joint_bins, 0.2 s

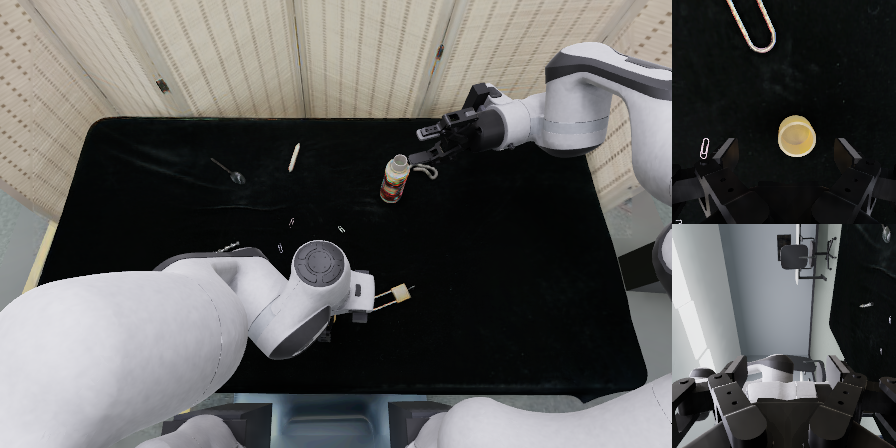R joints -50 42 39 -100 48 80 -85, 539 -182 279, -28 96 0, -1 0 -100, 70. L joints -9 3 -33 -160 3 162 5, 278 -3 55, -1 -1 -100, -100 8 1, 85. Camera 135 -25 852, 40 0 -92, -1 -100 -1

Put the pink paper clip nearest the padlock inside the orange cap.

128 128 128 128 128 128 128 211 134 138 134 139 141 126 145 254
